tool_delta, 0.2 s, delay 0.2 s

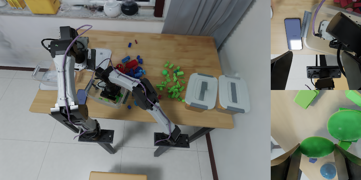R -129 884 444, -11 99 -10, 32 13 94, 55. L -263 620 494, 5 87 50, 100 -1 -7, 86. Camera 930, 0 87 50, 100 0 0

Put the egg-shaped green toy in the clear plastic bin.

R500500500499499500458 L500500500500500500501
